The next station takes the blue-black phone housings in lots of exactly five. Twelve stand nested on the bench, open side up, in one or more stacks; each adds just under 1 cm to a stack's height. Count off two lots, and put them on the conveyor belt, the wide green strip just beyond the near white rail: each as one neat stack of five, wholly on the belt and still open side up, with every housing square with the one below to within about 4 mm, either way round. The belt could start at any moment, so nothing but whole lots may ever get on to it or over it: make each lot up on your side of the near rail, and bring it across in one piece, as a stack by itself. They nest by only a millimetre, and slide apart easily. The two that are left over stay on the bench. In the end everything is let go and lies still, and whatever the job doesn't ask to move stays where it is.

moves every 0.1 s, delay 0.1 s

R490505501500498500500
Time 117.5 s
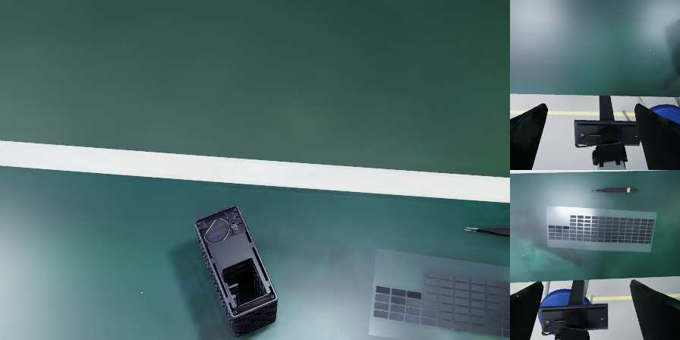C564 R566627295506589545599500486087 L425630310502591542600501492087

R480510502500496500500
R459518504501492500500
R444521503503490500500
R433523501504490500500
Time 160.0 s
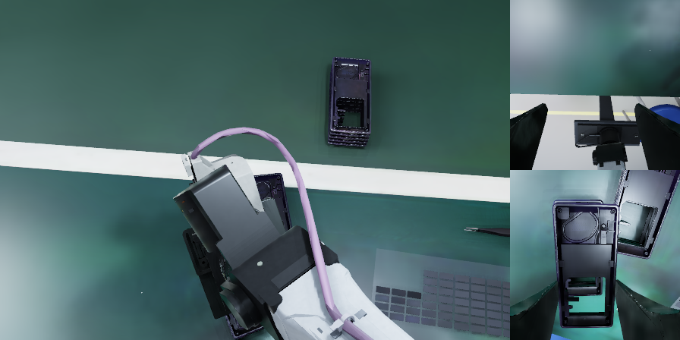C564 R498684302486590541595500532055 L425630310502591542600501492087

R530489533504522502500
R515496531503516500500
R500500527502509500500
R496506521501506499500
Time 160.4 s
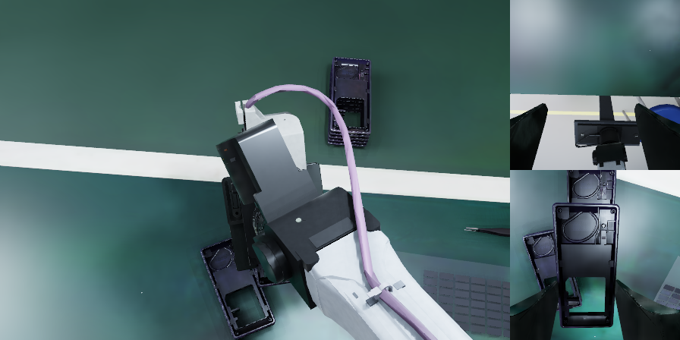C564 R505680312492588546599502514055 L425630310502591542600501492087

R500504514501505499500
R502500510501505500500
R503497508502504500500
R504498507502504500500
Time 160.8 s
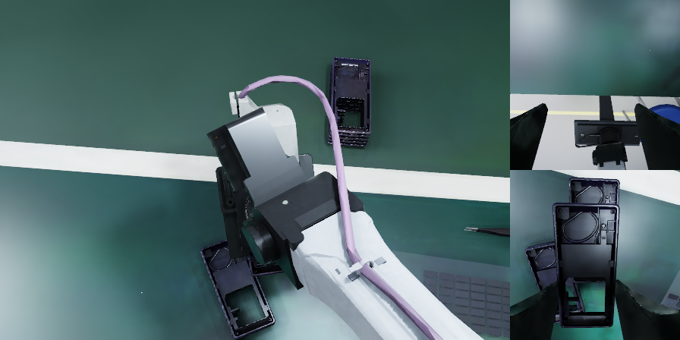C564 R504682315493589546599501513055 L425630310502591542600501492087

R504499505501504499500
R504499505501504499500
R503499504501504499500
R503500502
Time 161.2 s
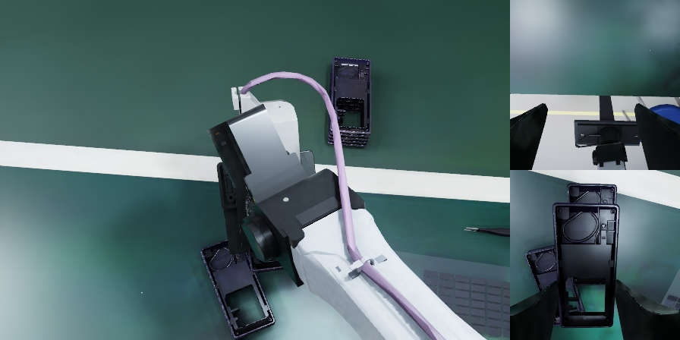C564 R504681316494588547599501511055 L425630310502591542600501492087

R502501501
hold
hold
hold
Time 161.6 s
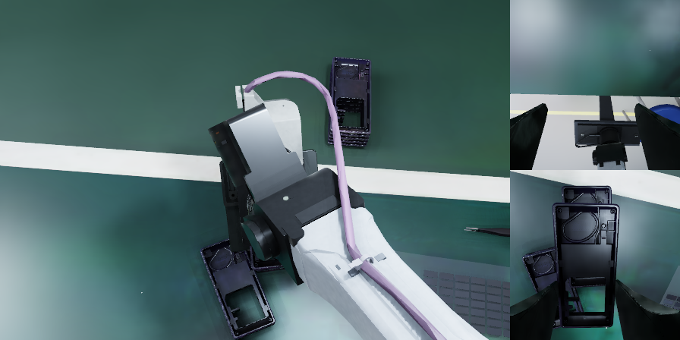C564 R505682316495588547600501509055 L425630310502591542600501492087

hold
R500502501
R500504502
R500508504499498500500
R499511507
R499514508499497501500
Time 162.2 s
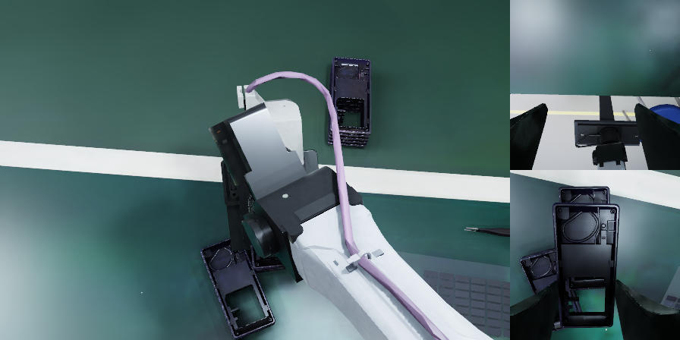C564 R505683317496588547600500508055 L425630310502591542600501492087

R498515508499496501500
R497515507499495501500
R497515506499494500500
R497513503499494500500
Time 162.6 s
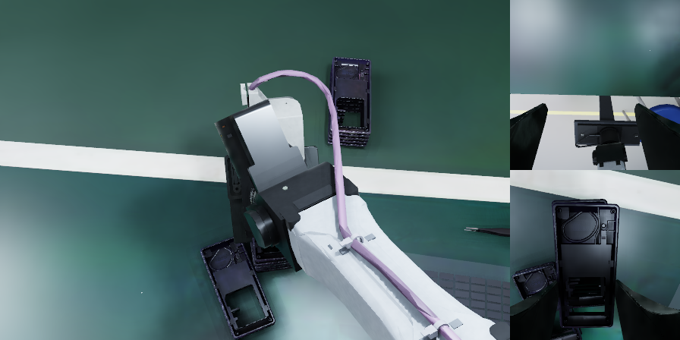C564 R506688321496588547600500508055 L425630310502591542600501492087

R497510501498495500500
R497507499499496501500
R497504499499496501500
R497502499499496501500
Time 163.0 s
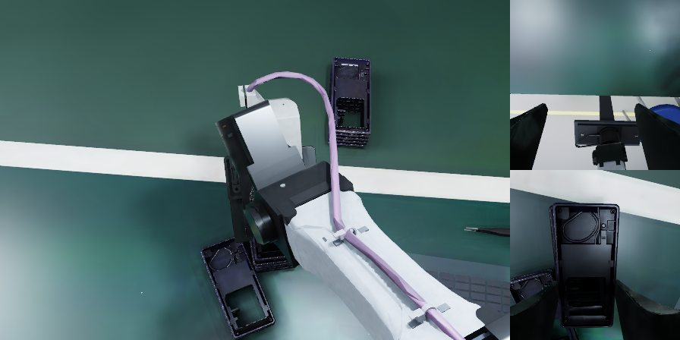C564 R506690322496588547600500509055 L425630310502591542600501492087

R498503497499496501500
R497502497499496501500
R497502497499496501500
R498502497499497501500
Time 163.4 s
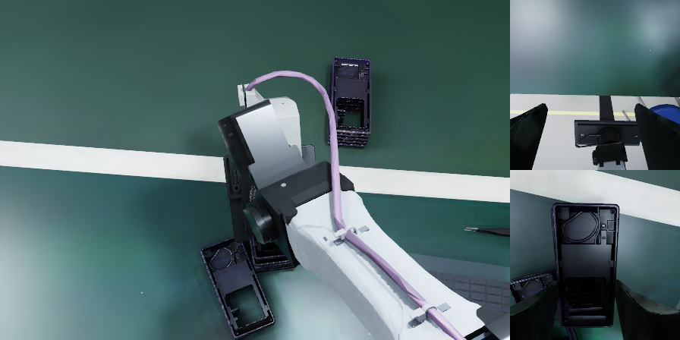C564 R506690322495588546599500510055 L425630310502591542600501492087

R499502498
R500502498
R501502498
R501502498
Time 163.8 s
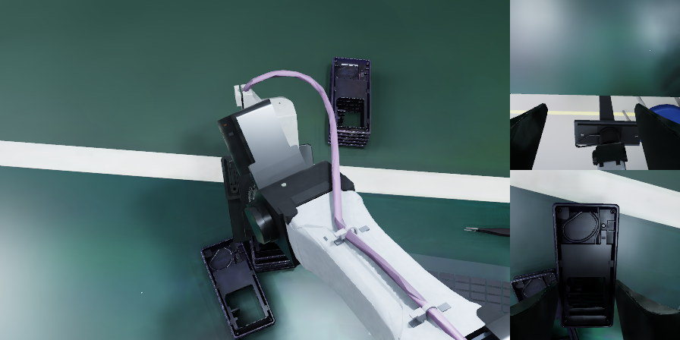C564 R505690322493588546599501513055 L425630310502591542600501492087

R501503498
R502503498
R502502498
R501501498
hold
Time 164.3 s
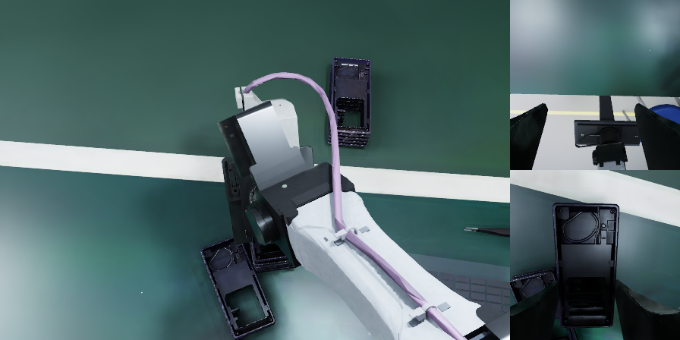C564 R505691322493589546599501513055 L425630310502591542600501492087

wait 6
R499500500
R498500500
R498500500
R498500500
R498500500500500500522
R499500500500500500522
R499500500500500500514
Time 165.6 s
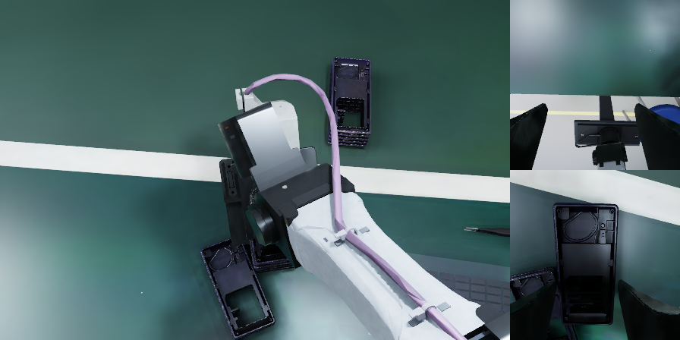C564 R505691322493589545599501513069 L425630310502591542600501492087

hold
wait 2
R499502505501501500500
R499504509
R498507513501502500500
